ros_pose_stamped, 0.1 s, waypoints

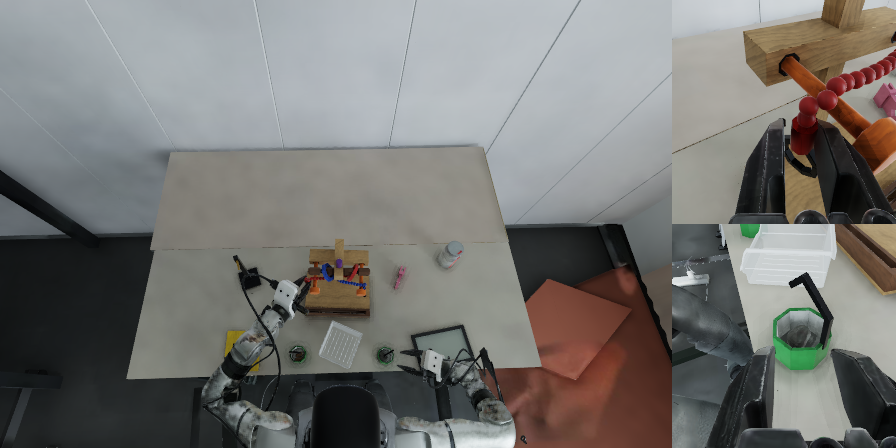R 180 -168 49, 23 89 -39, 97 -25 -1, 32. L 360 100 177, 82 -50 -29, -51 -86 3, 12. Camera 78 22 1104, 44 1 -90, 3 -100 1
right_pose: {position: {x: 0.1796, y: -0.1684, z: 0.0491}, orientation: {x: -0.661, y: -0.509, z: -0.434, w: 0.341}}
right_gripper: {position: 0.0316}
left_pose: {position: {x: 0.3599, y: 0.1003, z: 0.1770}, orientation: {x: 0.775, y: -0.204, z: 0.573, w: 0.171}}
left_gripper: {position: 0.0124}

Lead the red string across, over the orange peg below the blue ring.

right_pose: {position: {x: 0.1799, y: -0.1688, z: 0.0483}, orientation: {x: -0.662, y: -0.509, z: -0.432, w: 0.339}}
right_gripper: {position: 0.0320}
left_pose: {position: {x: 0.3629, y: 0.0970, z: 0.1572}, orientation: {x: 0.774, y: -0.204, z: 0.576, w: 0.165}}
left_gripper: {position: 0.0000}
